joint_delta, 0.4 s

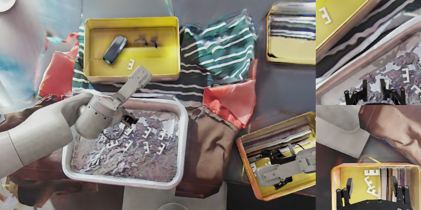R joints 87 86 -111 -126 15 8 65, 214 -215 101, -17 37 -91, 91 41 0, 69. L joints -78 66 102 -120 -111 48 37, 350 194 75, 24 -15 -96, -54 -84 -1, 22. Camera 186 86 1000, 21 2 -98, 8 -100 0

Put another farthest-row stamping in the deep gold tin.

R500500500500500500500501 L513517511476536494483501
